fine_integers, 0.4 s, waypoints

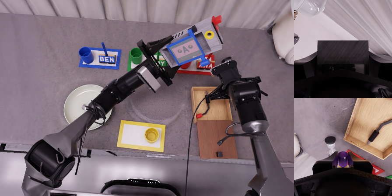R 452 -321 130, 48 -25 -84, -29 86 -41, 21. L 477 -95 304, 47 -79 40, 41 60 69, 70. Camera 152 -26 762, 35 1 -94, 5 -100 1
45181,-32081,13035,-5335,26041,-4867,2134,47730,-9460,30398,9357,6842,-1626,6995

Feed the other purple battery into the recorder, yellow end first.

46325,-31648,18186,-8091,22430,-6951,0,47737,-9447,30420,9336,6854,-1646,2893
